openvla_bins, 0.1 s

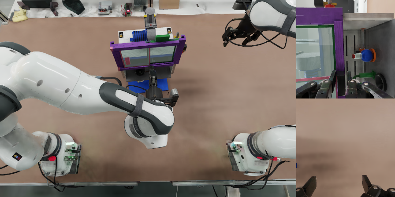R 413 -256 736, 0 35 94, 100 -2 0, 84. L 15 -133 722, -8 -89 45, 1 45 89, 21. Camera 935, -1 -35 -94

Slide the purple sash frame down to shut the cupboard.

128 128 128 128 128 128 248 128 132 138 127 128 128 61
